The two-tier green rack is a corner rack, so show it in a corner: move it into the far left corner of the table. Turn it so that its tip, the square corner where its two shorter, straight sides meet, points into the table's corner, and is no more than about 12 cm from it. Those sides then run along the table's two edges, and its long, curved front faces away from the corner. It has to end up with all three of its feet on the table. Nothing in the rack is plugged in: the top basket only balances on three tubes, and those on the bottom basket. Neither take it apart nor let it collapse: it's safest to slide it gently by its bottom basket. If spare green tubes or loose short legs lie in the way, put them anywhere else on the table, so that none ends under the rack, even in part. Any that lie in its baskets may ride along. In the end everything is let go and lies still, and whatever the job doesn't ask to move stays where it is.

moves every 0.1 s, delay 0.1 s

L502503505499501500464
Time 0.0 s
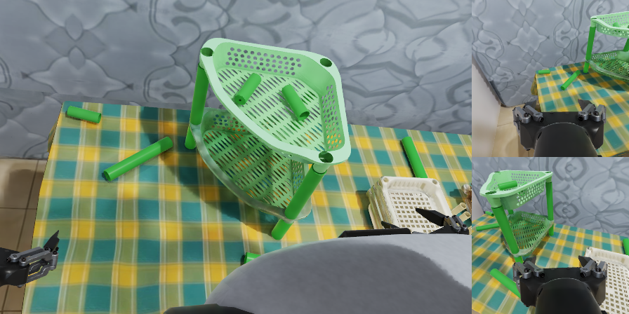C552 R616660347468558575591499541090e635617201 L456655323511557582599502485090e474610175

L504506510499503500464
L508512520498506501473
L510518526497508501491e452508523
L509514523498506501500e457502520
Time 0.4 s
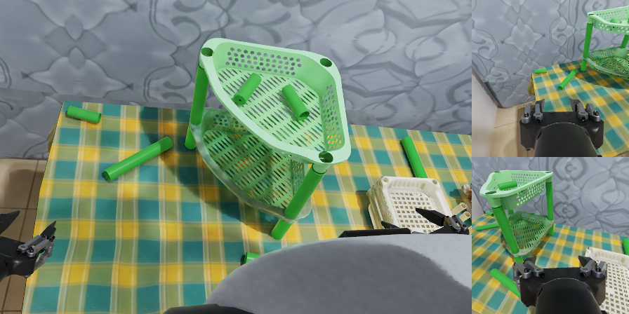C552 R616660347468558575591499541090e635617201 L459659330516559579598503478054e465612181

L509516521497506501500
L512519525497508501500
L511519530497509501500
L507514521498506501500e463498527
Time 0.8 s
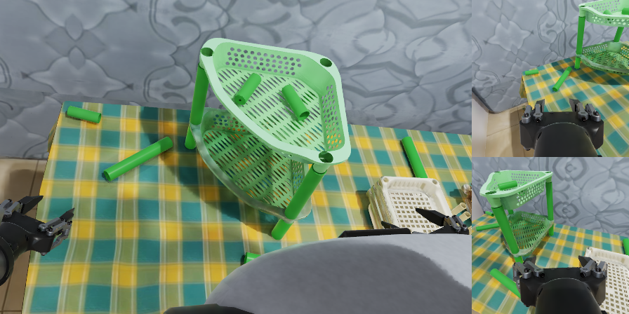C552 R616660347468558575591499541090e635617201 L463666339523562575595503468054e449615192

L507514521498506501500e461493529
L511519524496507501500
L511521529496508501500
L507514521498506501500e471495533
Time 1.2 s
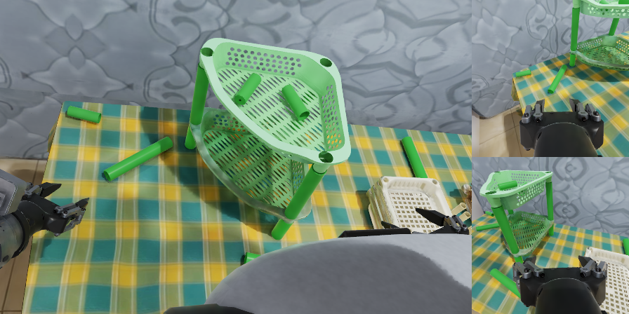C552 R616660347468558575591499541090e635617201 L468671349529565570591503459054e436615206

L507515520497506501500e471491535
L509518524496508502500
L510520530497508502500
L506514521498505501500
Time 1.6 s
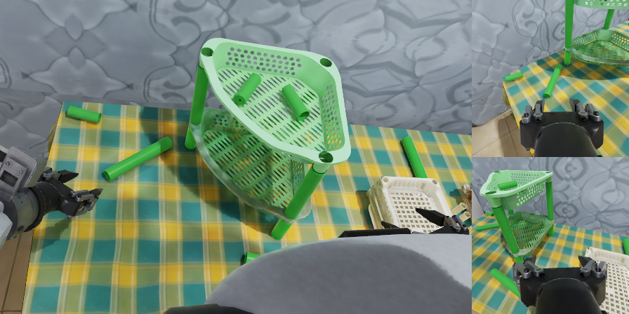C552 R616660347468558575591499541090e635617201 L472677359534568565587503450054e427615221

L507514521497506501500e486498535
L509517526497508501500e486499543
L509519531497508502500
L506515520497505501500
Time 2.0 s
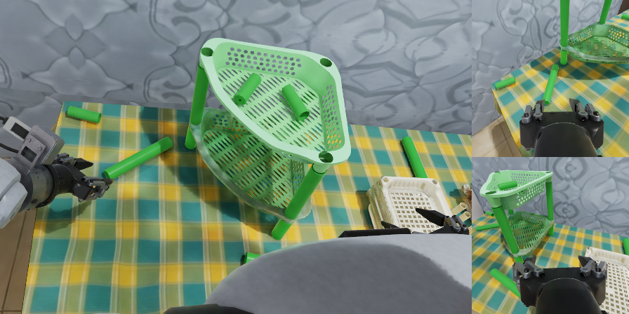C552 R616660347468558575591499541090e635617201 L475684368539571558581503442054e424617236

L508514522498505500500
L509518526497507501500e501507540
L511519529497508501500e502506545
L505513522498506502500
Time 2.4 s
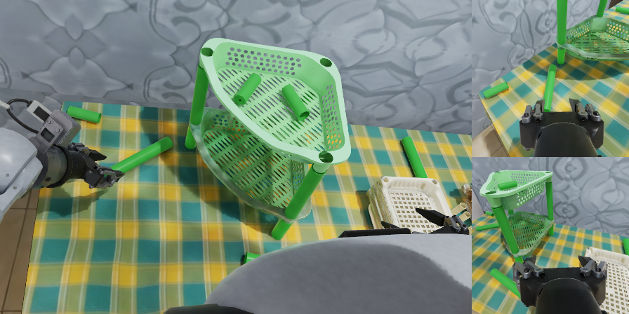C552 R616660347468558575591499541090e635617201 L480689377544573552575501434054e425621250

L505512518498504501500
L505511516498504500500
L505510515498504500500
L503508513498503501500
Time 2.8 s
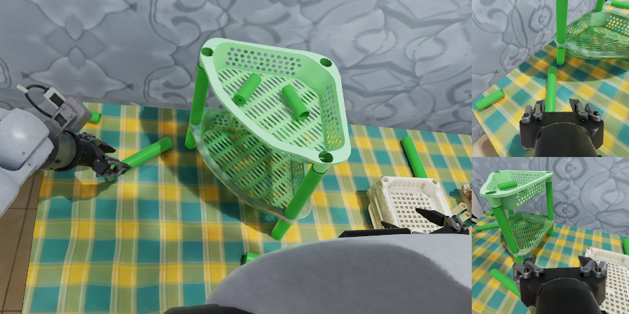C552 R616660347468558575591499541090e635617201 L482694384546575547571500429054e427622261

L504507510
L503506508499502500500e499496514
L502506505e498494512
L499504506499501501500
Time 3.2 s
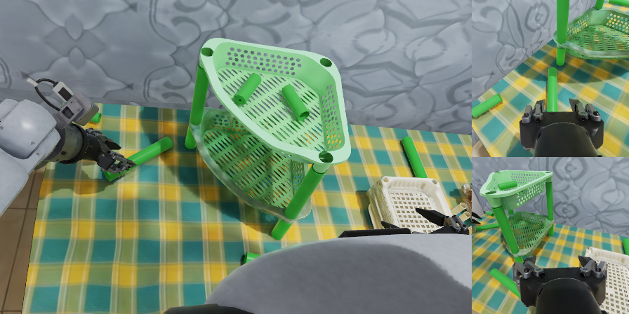C552 R616660347468558575591499541090e635617201 L484696387547576545569500428054e428622266

L500504505499501501500
L502504505
L503504505499502500500
L502503503
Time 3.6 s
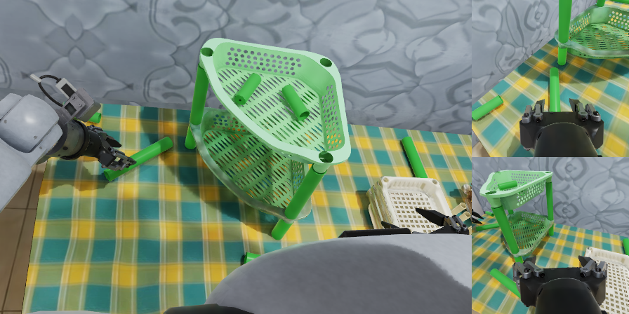C552 R616660347468558575591499541090e635617201 L484697389548577543568499426054e428622269

L500501502
Le497496501
hold
L498501500
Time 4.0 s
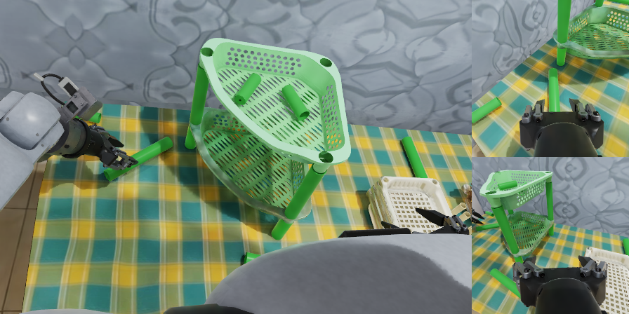C552 R616660347468558575591499541090e635617201 L485697389548577543567499426054e428622270

hold
hold
L502504503500500500491
L504509506500500500492
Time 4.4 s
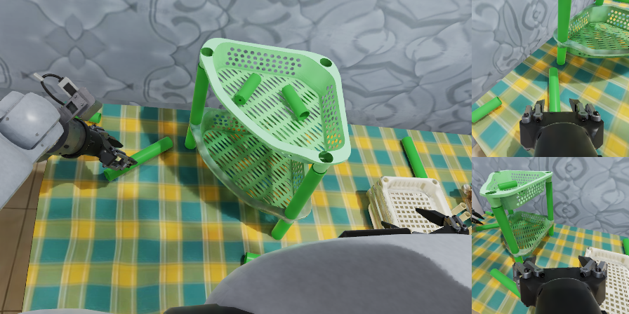C552 R616660347468558575591499541090e635617201 L484697389548577543567499426052e429622271

L510518510500500500494
L514525513
L514523511
L510519509
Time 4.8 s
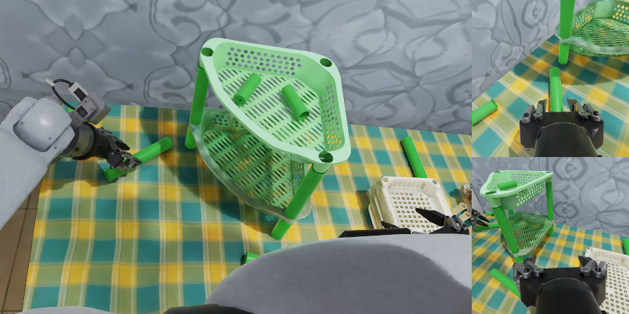C552 R616660347468558575591499541090e635617201 L489705394548577543567499426046e433625275

L505511507
L504507504
L502503502500500500466
L502501500500500500466
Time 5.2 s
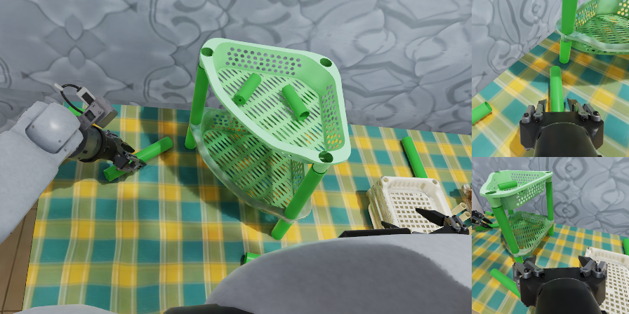C552 R616660347468558575591499541090e635617201 L490708396548577543568499426033e436627277

L502500500500500500475
L502500500500500500485
L503500500500500500485
L503500500500500500485
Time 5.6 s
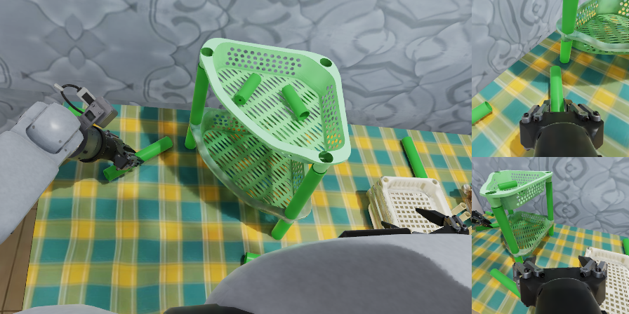C552 R616660347468558575591499541090e635617201 L490708396547577543568500427028e436627277

L503494499
L502488499
L500475500
L498464502e486485499
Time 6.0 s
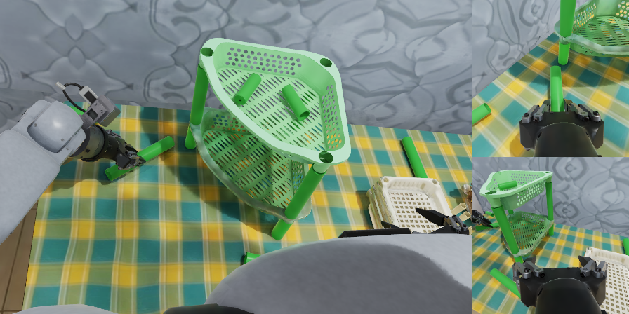C552 R616660347468558575591499541090e635617201 L491705394547577542568499427028e434625277

L499466504e487485500
L499476502
L501490499
L500496500
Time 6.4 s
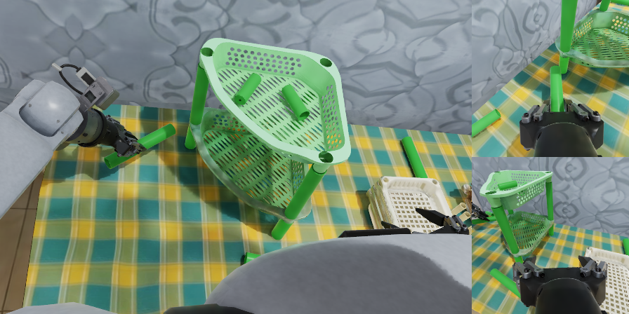C552 R616660347468558575591499541090e635617201 L490695395547577543568499427028e431622277

hold
hold
L501499495500502500490
L502499490500504500490
L504501477500507500490
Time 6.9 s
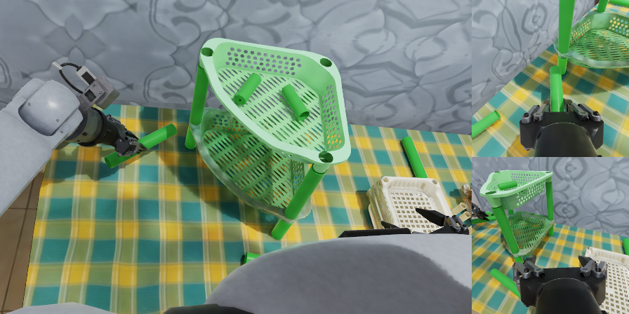C552 R616660347468558575591499541090e635617201 L491694393549576541565499424028e429620275

L507502466500510500490
L505503475500507500490
L506502476500508500490
L508501469500510500490
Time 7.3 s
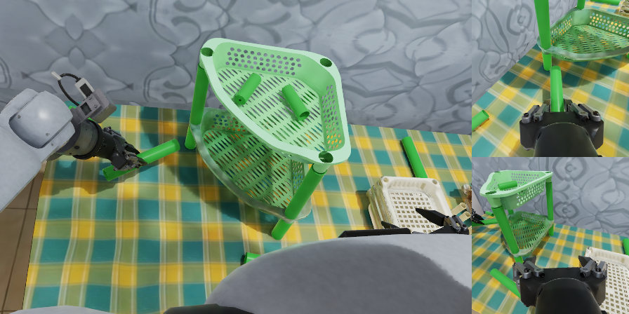C552 R616660347468558575591499541090e635617201 L493695382554576535555500417028e426618270

L507503462500511501490
L509503461500511500490
L509502461499512500490
L508502461499512500490
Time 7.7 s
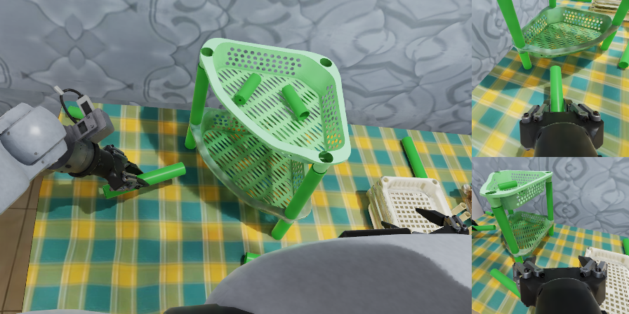C552 R616660347468558575591499541090e635617201 L496696369558576527543499410028e422615266

L505501477500507500490
L505504476500507500490
L507505469500510500490
L506506467499509501490
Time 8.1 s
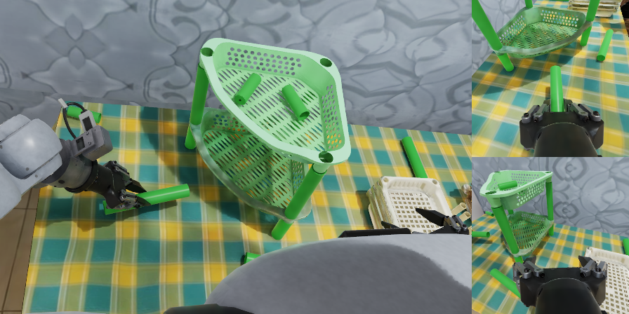C552 R616660347468558575591499541090e635617201 L498697358562576520531500405028e420612262

L506510475500507500490
L505513480500506500490
L503516482499505500490
L500509491
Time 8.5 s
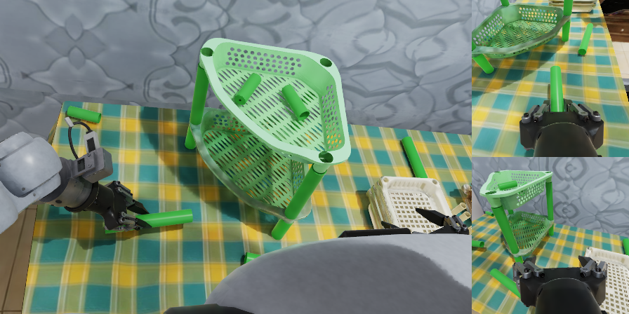C552 R616660347468558575591499541090e635617201 L500701349563576514522500403028e419611260

L499510496
L500511498
L500512498
L500509499
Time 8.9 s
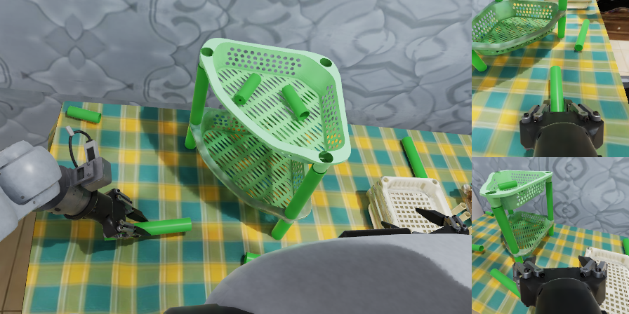C552 R616660347468558575591499541090e635617201 L500704348563576514522499402028e420612260

L500508499
L500507499
L500507499
L500507500
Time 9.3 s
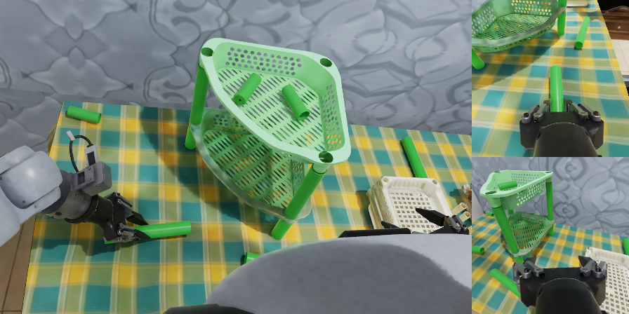C552 R616660347468558575591499541090e635617201 L500707348563576514522500402028e421613260

L500507500
L499505500500500500515
L499503500500500500515
L499502500500500500512
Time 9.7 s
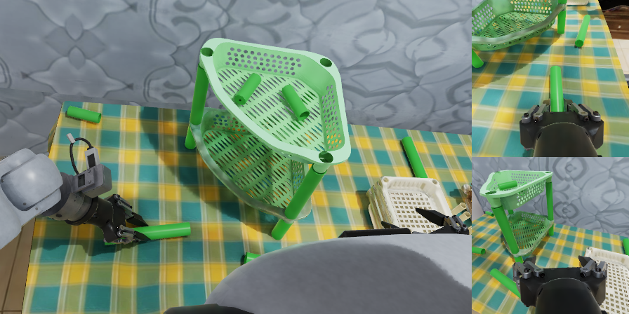C552 R616660347468558575591499541090e635617201 L500708348563576514522500402038e421614260

hold
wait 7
L498496499
L495493498
L487484498500500501500
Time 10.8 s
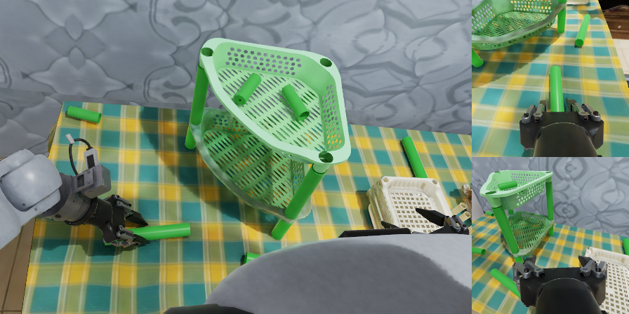C552 R616660347468558575591499541090e635617201 L499708347563576514522499402041e420612260

L482478500
L476475511502501505500
L474475519502502508500
L478479528503503510500
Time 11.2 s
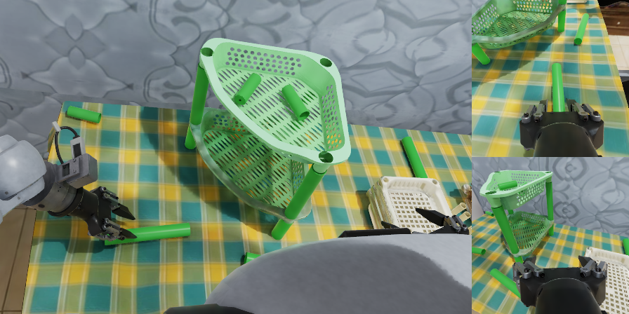C552 R616660347468558575591499541090e635617201 L489699351557581513520502402041e418608261

L480485533504503512500
L486490530503502510500
L487492530502502510500
L484494533502503512500
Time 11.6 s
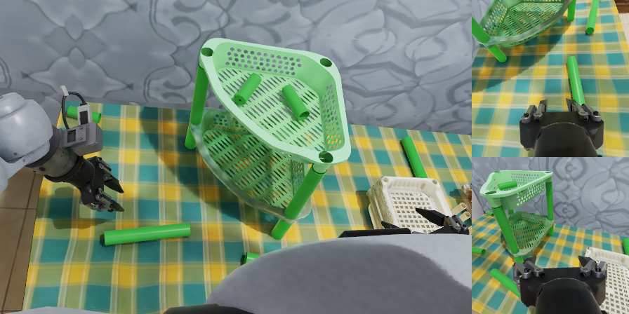C552 R616660347468558575591499541090e635617201 L483696363543589514515509401041e420608269

L485492534503503511500e509507525
L485493534503502511500e510506524
L484494535503502512500
L485493534503502512500
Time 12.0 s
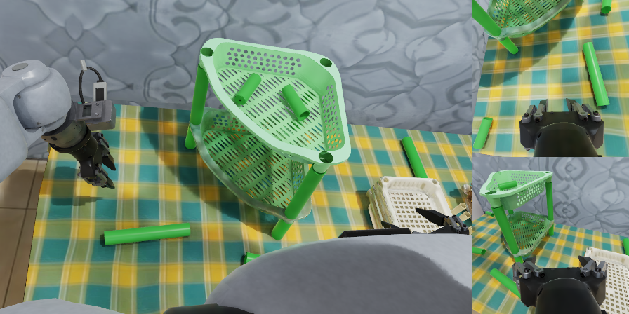C552 R616660347468558575591499541090e635617201 L477694375530594517509514401041e423609278

L485495533503502511513
L484497533502503512513
L484498532502503512509
L485498533503502511500
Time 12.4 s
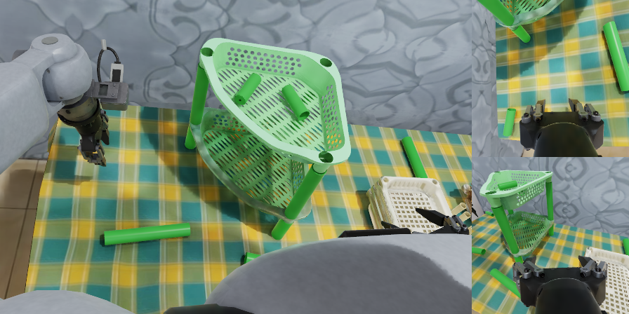C552 R616660347468558575591499541090e635617201 L471693390512597520502520402053e429608290

L483500533502502512500
L484500532502502512500
L484500532502503512500
L483501531502502512500
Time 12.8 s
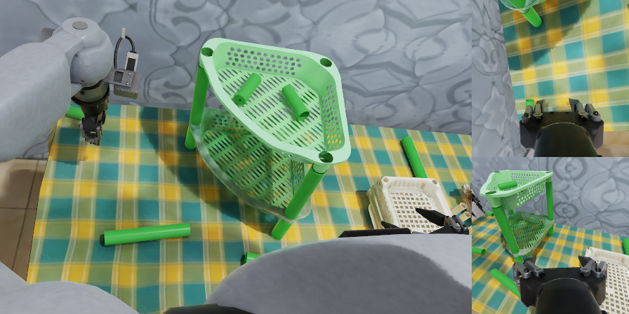C552 R616660347468558575591499541090e635617201 L466694401499597523495523403053e434607299

L485501529502502510500
L490500520502501506500
L490499516501500506500
L490499515501501506500
